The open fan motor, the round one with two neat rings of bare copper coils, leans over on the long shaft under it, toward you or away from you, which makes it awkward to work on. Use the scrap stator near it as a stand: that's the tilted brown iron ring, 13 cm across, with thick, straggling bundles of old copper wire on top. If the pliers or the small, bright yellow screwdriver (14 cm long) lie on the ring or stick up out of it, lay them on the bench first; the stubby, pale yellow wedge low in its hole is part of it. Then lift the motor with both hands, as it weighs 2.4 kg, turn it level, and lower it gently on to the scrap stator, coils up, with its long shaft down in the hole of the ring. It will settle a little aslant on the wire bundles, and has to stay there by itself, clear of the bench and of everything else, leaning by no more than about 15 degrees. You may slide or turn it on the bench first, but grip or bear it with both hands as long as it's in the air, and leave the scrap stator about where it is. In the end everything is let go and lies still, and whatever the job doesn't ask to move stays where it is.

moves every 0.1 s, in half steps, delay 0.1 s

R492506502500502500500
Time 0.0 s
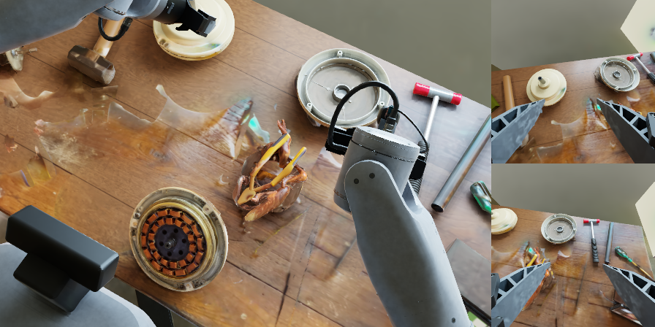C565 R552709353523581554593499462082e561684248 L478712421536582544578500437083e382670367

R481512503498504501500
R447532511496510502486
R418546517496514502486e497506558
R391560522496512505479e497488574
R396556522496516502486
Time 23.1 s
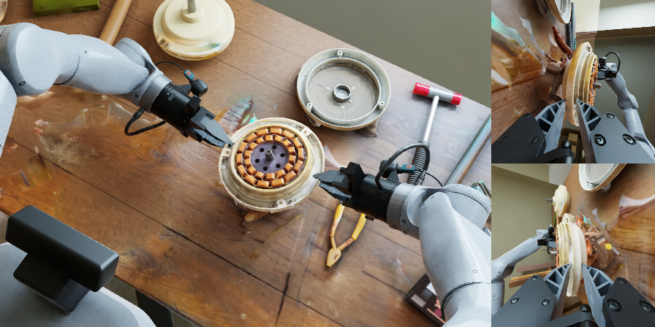C565 R531741354425546548540589477016e562666261 L493748373580522444519402489017e416673370

R502504499 L508498502
R502504499 L508498502
R502504499 L508496502
R502504499 L508496502
R501504497 L505498502
R501504497 L505496502
R501504497 L505496502
R501504497 L505498502
R499504498 L505498502
R499504498 L505496502
R499504498 L505496502
R499504498 L505498502
R499504498 L504498500
L504496500
R499504498498500501530 L505496502499500498529
R499502498498500501530 L505498502499500498529
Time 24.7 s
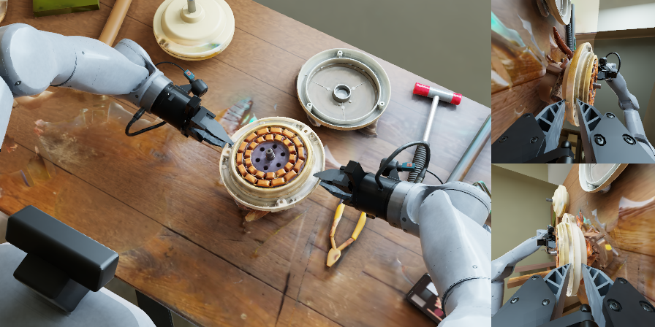C565 R531740354426547547541588477018e562665262 L494748373581521445518402490019e414674370

R502502499500500500523 L502502499500500500522
R504502498500500500505 L494510497501500502505
R504502498 L495508498
L496506500
L496504500
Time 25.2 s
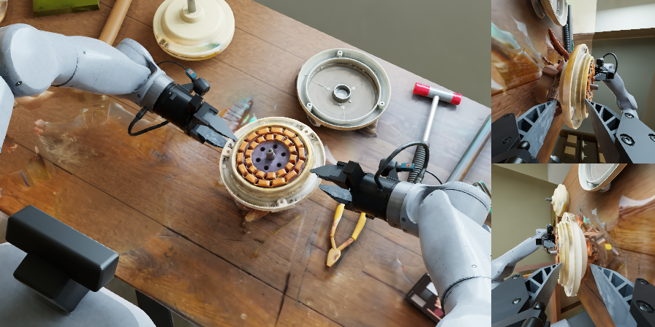C565 R531741354425547547541588477044e562665263 L495747373581520445517402489044e414675370

R507500496 L490504503
R514500492 L485502506
R531494481 L469494514
R540490474 L459488520
R533490482 L468488517e465500503
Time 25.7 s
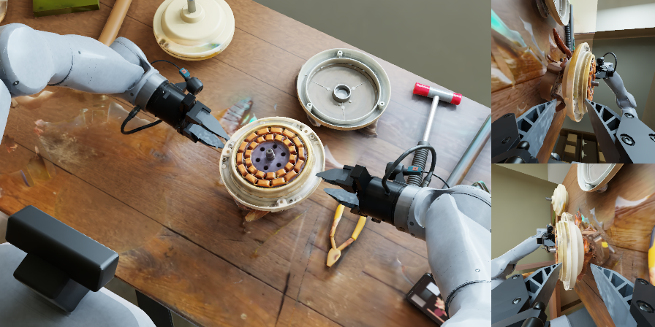C565 R534740352425547546541588477044e562665262 L491748374581520445517402490045e413675370

R528472480e501474486 L470472512e452484503
R530454470e499464473 L464448508
R524458478 L472452508
R515470490 L484468504
R503486494 L495488498
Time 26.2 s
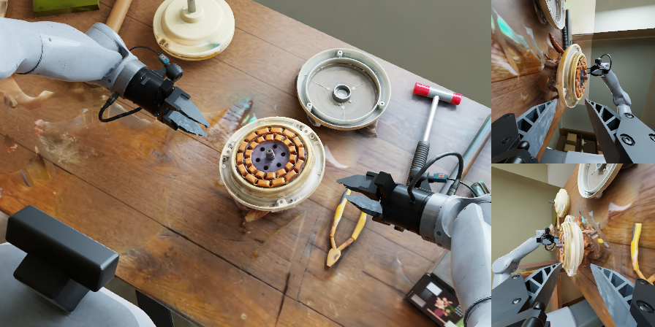C565 R541733346425547547541588476044e562660256 L482740377581520445517402489045e403669371

R501494497 L497494499
Le491504500
Le493504499
L503496501
hold
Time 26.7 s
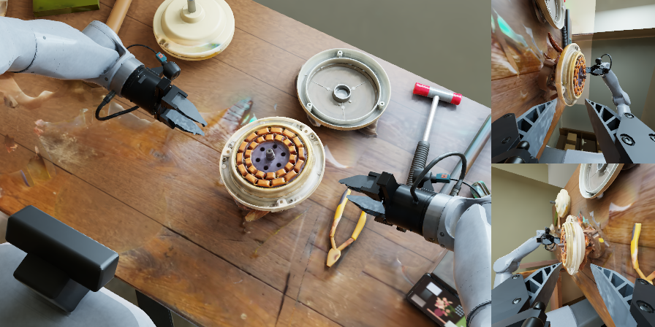C565 R542732345425547547541588476044e562660255 L481739377581521445518402489045e401668371

hold
hold
hold
hold
hold
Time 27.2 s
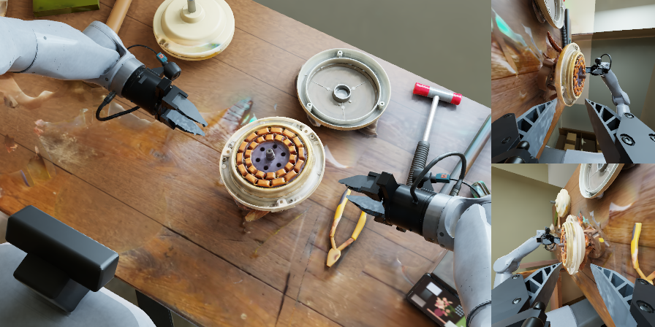C565 R542732345425547547541588477044e562660255 L482739377581520445517402489045e401668371

hold
hold
hold
hold
hold
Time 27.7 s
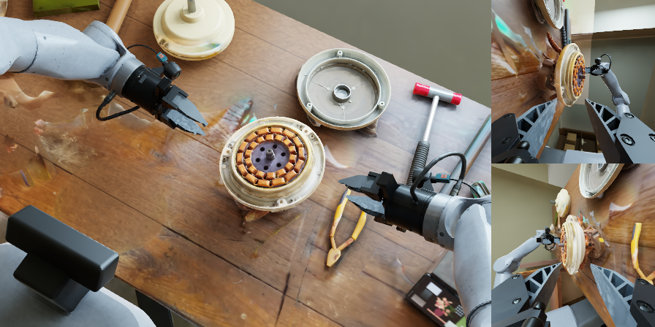C565 R542732345425547547541588477044e562660255 L482739377581520445517402489045e401668371

hold
hold
hold
hold
hold
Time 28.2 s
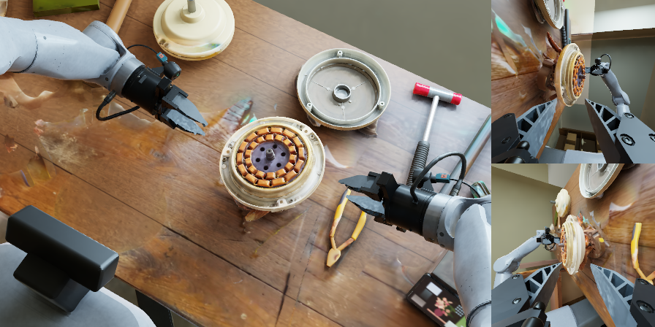C565 R542732345425547547541588477044e562660255 L482739377581520445517402489045e401668371

done
